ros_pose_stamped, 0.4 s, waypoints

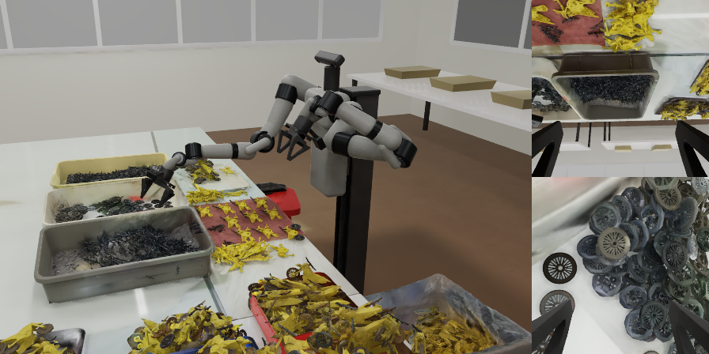R 685 -93 90, 56 24 -79, 72 -62 31, 79. L 274 252 337, 56 2 -83, 0 100 2, 89. Camera 854 1709 825, -31 -89 -34, -94 33 0
right_pose: {position: {x: 0.6855, y: -0.0928, z: 0.0902}, orientation: {x: 0.841, y: 0.434, z: 0.322, w: 0.021}}
right_gripper: {position: 0.0786}
left_pose: {position: {x: 0.2742, y: 0.2522, z: 0.3370}, orientation: {x: 0.002, y: 0.956, z: 0.009, w: 0.293}}
left_gripper: {position: 0.0894}

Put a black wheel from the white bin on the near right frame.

right_pose: {position: {x: 0.6800, y: -0.0925, z: 0.0435}, orientation: {x: 0.841, y: 0.434, z: 0.321, w: 0.021}}
right_gripper: {position: 0.0900}
